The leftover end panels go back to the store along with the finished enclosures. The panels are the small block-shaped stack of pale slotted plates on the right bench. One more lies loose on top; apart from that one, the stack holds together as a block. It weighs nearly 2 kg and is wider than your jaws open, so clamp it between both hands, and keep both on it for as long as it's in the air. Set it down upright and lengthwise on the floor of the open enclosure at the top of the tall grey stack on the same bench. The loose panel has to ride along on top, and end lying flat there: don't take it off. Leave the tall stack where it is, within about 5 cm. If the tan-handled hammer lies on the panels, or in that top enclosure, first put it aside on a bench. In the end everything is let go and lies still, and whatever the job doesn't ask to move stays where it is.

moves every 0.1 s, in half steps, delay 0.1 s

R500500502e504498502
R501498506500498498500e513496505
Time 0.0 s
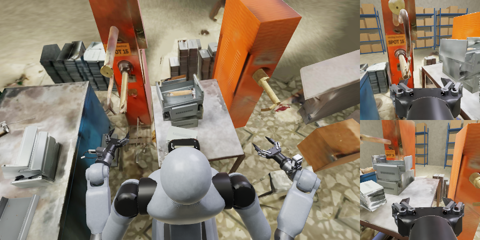C555 R607741385458528586590499544090e595745247 L413739402517524596598503482090e412752247

R499496512498494496500e527490511
R500496520498490496500e542484518
R501496526497488494500e553478525
R501494532495488492500e560472532
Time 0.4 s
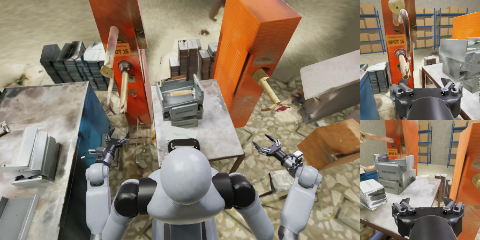C555 R607740388455530584588497548090e601743250 L413739402517524596598503482090e412752247

R498490538495486492500e569466539
R497488545493482491500e576458548
R497488551493482489500e581450558
R494484555493480487500e581442566
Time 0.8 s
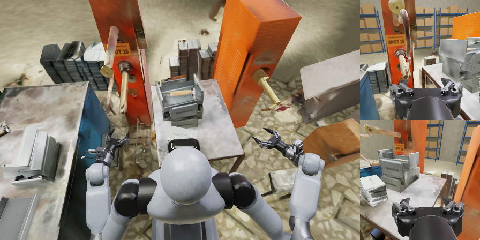C555 R606738397448536577581493558090e615735258 L413739402517524596598503482090e412752247

R490484559490480485500e581432576
R485482566490478485500e577424584
R481480568490478483500e570418593
R478478573490478481500e561410602
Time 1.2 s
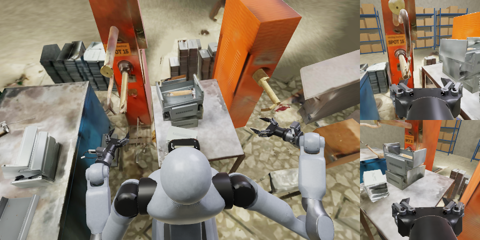C555 R604734408442545568572489569090e630724272 L413739402517524596598503482090e412752247

R470476576490478479500e550404609
R462476576489478477500e536398615
R454472577489480477500e523394618
R448472580491480475500e507392622
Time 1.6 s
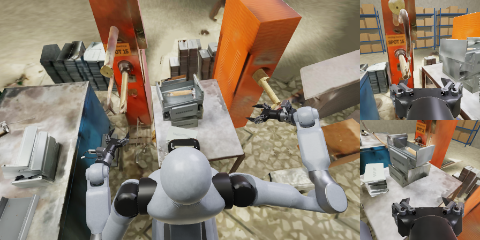C555 R596728425440560553556484582090e640701298 L413739402517524596598503482090e412752247

R442472579491480475500e491394624
R432470578491480475500e475392623
R430468576495482472500e458392619
R421468573497482472500e444398615
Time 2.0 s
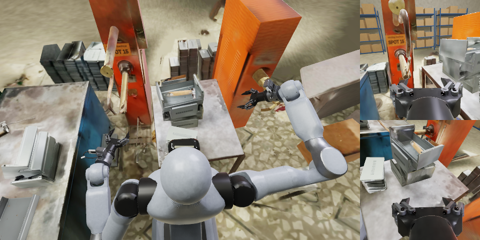C555 R584722439444572541542481589090e639682320 L413739402517524596598503482090e412752247

R415470567497482472500e431404610
R408472562497482472500e419412603
R403476557499482472500e409420594
R401480551499484474500e404428585
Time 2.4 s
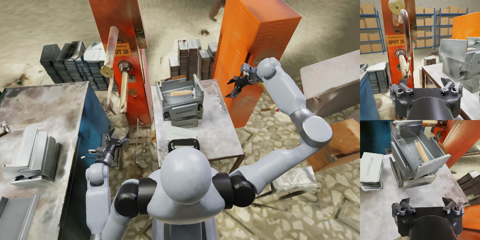C555 R563715454456584532522475594090e623660345 L413739402517524596598503482090e412752247

R400482545499486476500e399436573
R400486539502486478500e398444563
R403488531502486478500e399454553
R406490526504486479500e402462545
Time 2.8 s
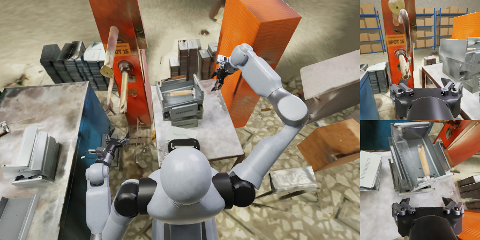C555 R541711462468590528507472596090e603647359 L413739402517524596598503482090e412752247

R410492522504488481500e407468536
R419496515504490483500e415476529
R427498510502492486500e426482522
R441498508503492490500e435486517
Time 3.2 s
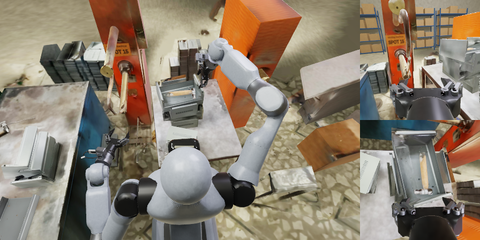C555 R523710466477593529495470595090e584640366 L413739402517524596598503482090e412752247

R450500505501494492500e449490511
R468500505501496494500e463494508
R480500502e478498504
R496502502e492500503
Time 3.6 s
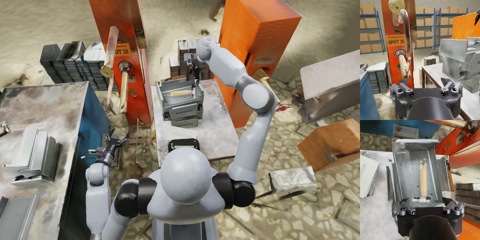C555 R514709467481594529489469594090e575638369 L413739402517524596598503482090e412752247

hold
hold
hold
hold
R495520507500500498464
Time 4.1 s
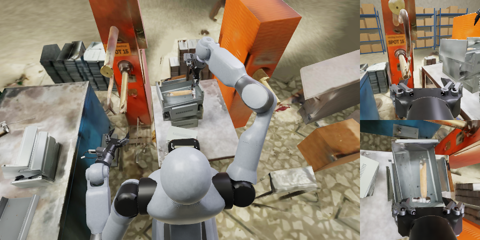C555 R513709467481594529489469594090e574638369 L413739402517524596598503482090e412752247

R491538511500500498464
R487560513500500498474
R488568517500500500493
R491554509
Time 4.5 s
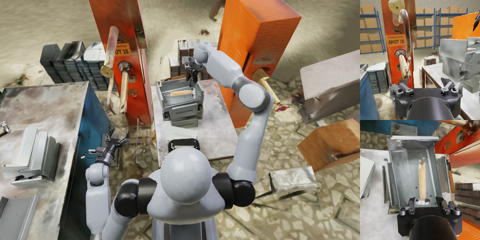C555 R511717470482594530489468594055e572641372 L413739402517524596598503482090e412752247

R489552509
R486558516
R487552509
R489548511
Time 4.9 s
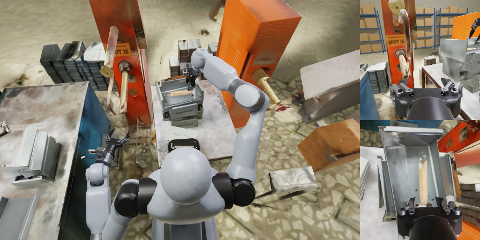C555 R509728472482594529489469594054e571646376 L413739402517524596598503482090e412752247

R490546517
R489552511
R493540509
R495530509e501528514
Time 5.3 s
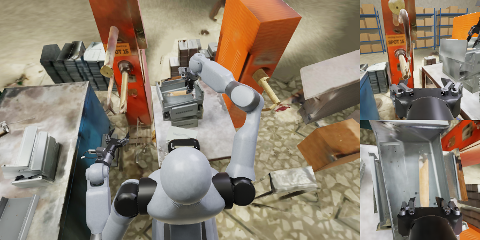C555 R507737475482594529489469594054e569651379 L413739402517524596598503482090e412752247

R497524508e503526514
R494520505
R498514504
R498508504
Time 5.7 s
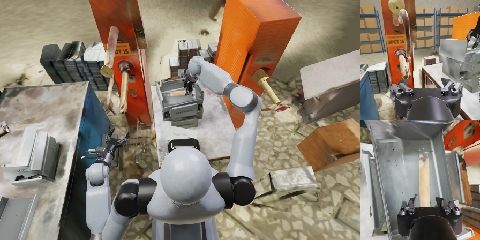C555 R506742476482594529489469594054e569655381 L413739402517524596598503482090e412752247

R498508502
R498508504
R498510502
R496510504
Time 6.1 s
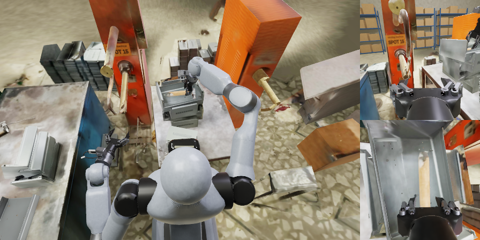C555 R506744477482594529489469594054e568656382 L413739402517524596598503482090e412752247

R496510504e503516508
R498508502e507514505
hold
hold
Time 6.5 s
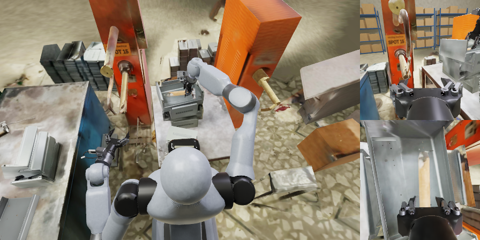C555 R505746478482594529488468594054e568659383 L413739402517524596598503482090e412752247

hold
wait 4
R500500500500500500460 L500500500500500500460
R500500500500500500460 L500500500500500500460
R500500500500500500460 L500500500500500500464
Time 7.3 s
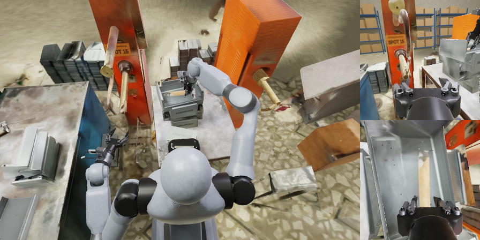C555 R505746478482594529489468594044e569659383 L413739402517524596598503482080e412752247

R500498502500500500472 L500500500500500500483
R500498502500500500472 L500500500500500500493
R500498500500500500472
hold
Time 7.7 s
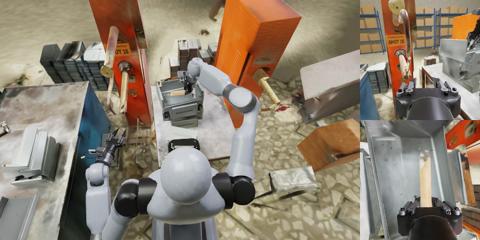C555 R505746477482594529489469594029e569659383 L413739402517524596598503482044e411752247

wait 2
R498486496 L508498499498504504500
R495472492 L516496500499506506500
R491450487 L528494499497510510500e451456491
R488432485 L536494498497514512500e437442491
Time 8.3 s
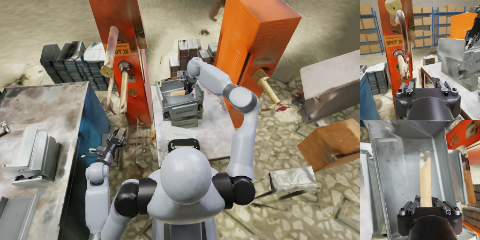C555 R505744476482594528489470595029e569657382 L415738402519525595598506479043e409750247

R488422481 L540496498496518517500
R492420479 L538496498496516517500
R494440485 L528496499497512510500e454454503
R502442480 L530496499497512510500e448444504
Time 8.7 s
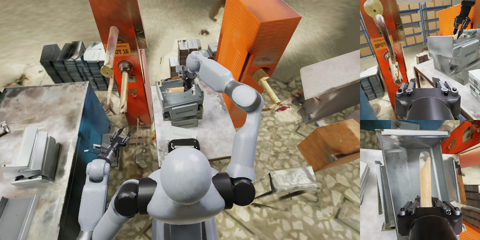C555 R504731472482594528488469595029e570650378 L423737402527529592594515468043e398741247

R511438471 L532500499496514515500
R512438477 L530496499497514512500
R521446474502496502490 L528498497497512510500e459454514
R536454462502492502490 L528500499495514513500e454444517
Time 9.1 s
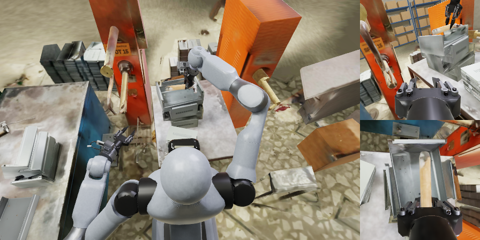C555 R506721466482594528488469594029e574644373 L429737402532534589589521460043e389733250

R541452465502494502490 L530500499495514513500
R547466467502490500490e540472462 L526500499497512510500
R555476470502484500490e544476461 L528500499497514510500e466454522
R567478471500486500490 L528500499497514512500e460446524
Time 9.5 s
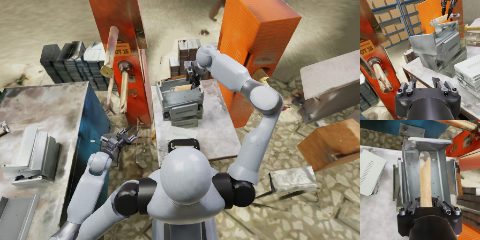C555 R513715460480594527483469593029e582640367 L433737402537538585584526452043e382726253

R542484483500492500490 L514502499497508508500
R538488484502490502490 L514502499497508506500
R552490476502482502490 L520504500497510508500
R570488476500482500490 L522504502497512512500e471458529
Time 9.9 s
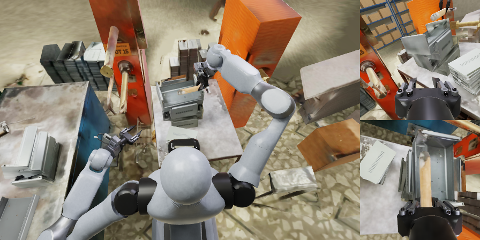C555 R526713455477594525472469591029e591639361 L439737402541543580577531444043e376717258

R545490485500488500490e523490473 L514502501497508508500e478460520
R543494485502486502490e523490471 L514502501497510508500
R558498480502480502490 L518504502497512510500
R570502478500480500490 L520506502497512512500
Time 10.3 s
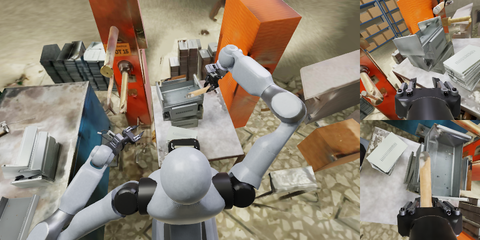C555 R537713450474594522461469587029e598639356 L443737402544547576570535438043e372711263

R564510481500478500490 L522506502495514513500
R559516484502474502490 L524506501495516513500e477458545
R553516486502478502490e522504480 L519504504497512510500e482462536
R547528485500480502490e514500484 L520510500495514511500
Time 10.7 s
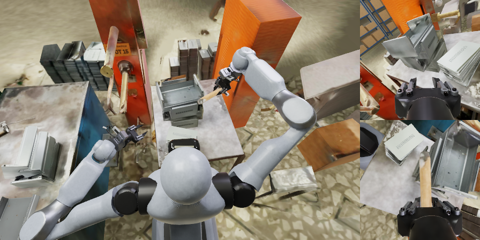C555 R550716446471594517446469579029e607643352 L448738402548553570560539430043e367705271

R547532487500478502490 L522510502495516513500
R543532491500482500490 L517506504497512510500
R532544497500488500490 L514508502495512511500
R520554498500488502490 L516510502495512511500
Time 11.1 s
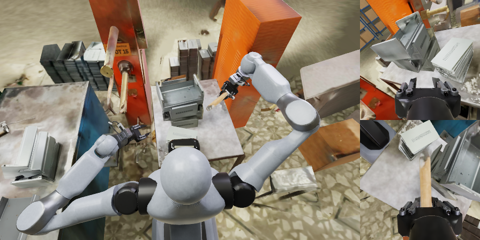C555 R560724444469594513436469570029e610645350 L452740402550559563550540423043e365700279

R520564496500488502490 L517506504497512510500
R514566497500492502490e507518507 L517508504497512510500
R508566499500494502490e505520512 L515508504497512510500
R508572497498494500490 L515508504497514510500
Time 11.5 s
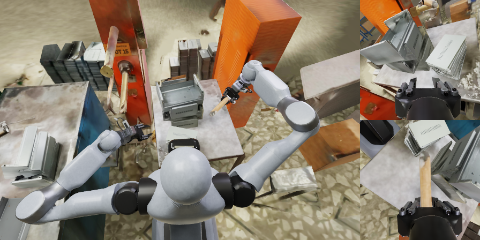C555 R563737444468594511431469565029e613649352 L456742402551565557539541418043e363695288

R504548498 L509504505499508508500
R500546500 L509504505499508508500
R496556504 L512508503497512508500
R500574498e514544515 L515510504497514510500
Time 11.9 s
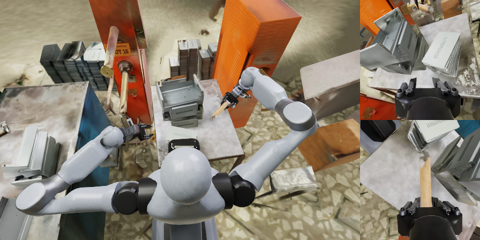C555 R565748444468594510429469564029e613653354 L459744402551569551530541414043e363691294

R500546498e515538508 L509506505499508506500
R492542501 L510506503497508506500
R489552507502498502490 L512512503495512509500
R496572500 L515514504495514511500
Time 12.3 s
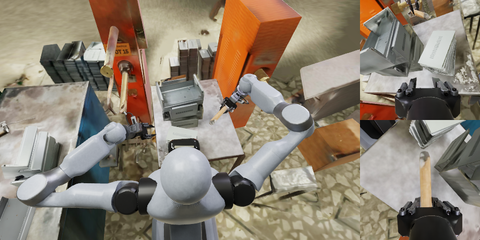C555 R565760444468594510429469564029e615660356 L462746402551573545521541411043e363687301

R496544498 L507508505499508506500
R496540502 L508512503497508508500
R495552509e503534514 L512518501495512511500
R498562502e503540514 L512518503495514511500
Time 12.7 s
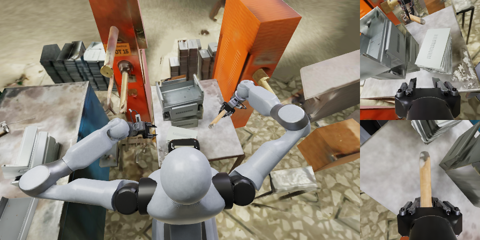C555 R565770444468594510429469563029e615663359 L464748403550576541513540409043e364684308

R496550502 L510520503495514511500
R497536506 L510520503495512511500
R496528504 L510518503495510509500
R494516505 L504512502496508504500
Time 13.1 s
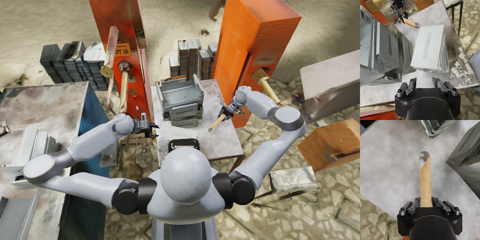C555 R565782444468594509429470563029e615670362 L467751403547582533499537407043e366679317

R494512505 L504512502498506504500
R496512504 L504514502497506506500
R496512504 L506514501497508506500e513476525
R496510504 L502510504498506504500
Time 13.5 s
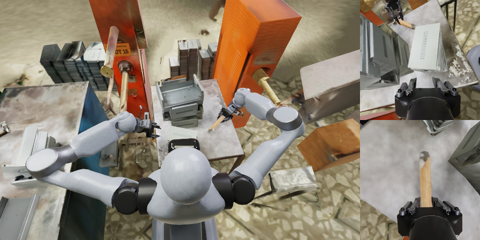C555 R565786444468594509429470563029e614672363 L468754403546584528493535407043e368676322

R496506504e506516499 L500506504498504504500
R498506504e508516499 L502506502498504504500
R496506504 L504506502498506504500
R496506504 L504508502498506504500
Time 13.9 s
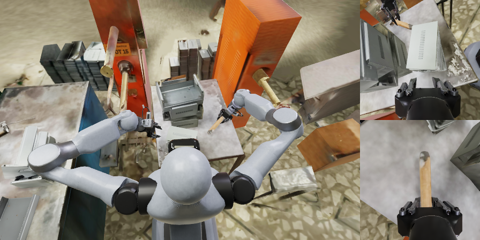C555 R565788444468594509429470563029e615674363 L469755403545586526489534407043e369673325

R496502504 L500506504
R496498504 L498506500
R496496504 L498504500
R496496504 Le502490502
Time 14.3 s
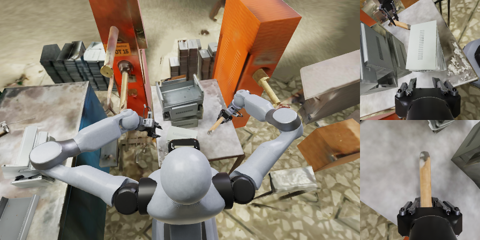C555 R565789444468594509429470563029e615674363 L469756404544586525486534407043e370672327

R496496504
R496496504
R496498504
hold
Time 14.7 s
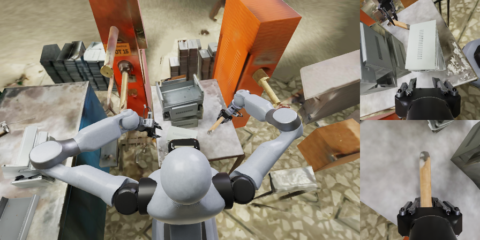C555 R565789444468594510429469563029e615674364 L469756404544587524486533407043e371671327

hold
hold
R500498500500500502540
R500498500500500502540
R502500500500500500540
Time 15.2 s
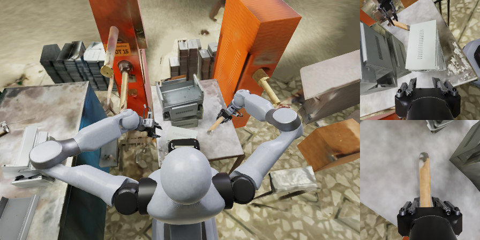C555 R564788445467594510429468563043e615675364 L469756404544587524486533407043e371671327

R506504495500500498535
R504504496500500498521
R502502496498500500511
hold
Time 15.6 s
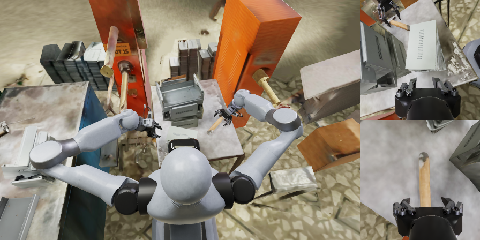C555 R564788445467594510429468563087e615674363 L469756404544587524486533407043e371671327

hold
hold
hold
R502490498
R504478498
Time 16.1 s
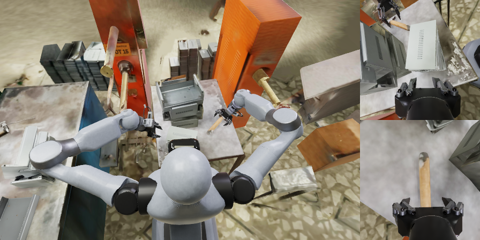C555 R565788445467594510429469564088e615674363 L469756404544587524486533407043e371671327

R502458500
R502446498502500500500
R482446486506506501500
R463452476510510501500
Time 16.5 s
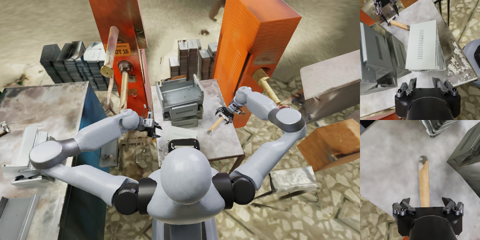C555 R565781444468594511430469564088e617671360 L469756404544587524486533407043e371671327

R444466462510510501500
R435472461512510501500
R441480460510508501500
R441482460510508501500
